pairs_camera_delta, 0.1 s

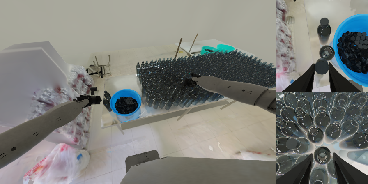R 539 -83 846, 25 6 97, 91 32 -26, 44. L -351 70 696, -2 5 100, 100 -2 2, 27. Base. Head -11 50. Camera 853, -1 -63 -77

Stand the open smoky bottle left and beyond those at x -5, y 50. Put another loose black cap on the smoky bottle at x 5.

R: position x=+0 y=+9 z=+10 grip=+1 | L: rotation rx=+0.0 ry=-0.1 rz=+0.0 grip=-12 | base forward=+0 left=+0 turn_left=+0.0
